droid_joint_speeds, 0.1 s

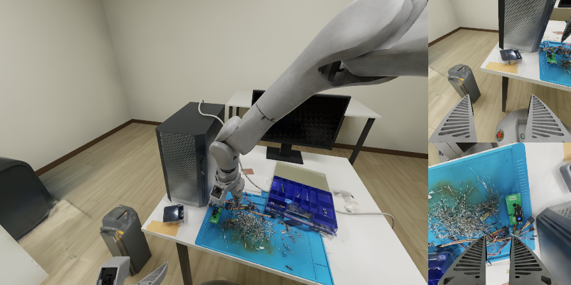R joints 47 -1 -144 -99 29 -20 38, 387 -44 77, 27 -11 -96, 51 86 5, 52. L joints 143 0 1 -158 1 35 1, 147 233 67, 76 2 -65, 2 -100 -1, 119. Base. Camera -115 24 641, 87 0 -50, 0 -100 0

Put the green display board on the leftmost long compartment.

[0.04, 0.17, -0.09, -0.05, -0.39, 0.30, -0.08, 0.57, 0.00, 0.00, 0.00, 0.00, 0.00, 0.00, 0.00, 0.01, 0.000, 0.000, 0.00]
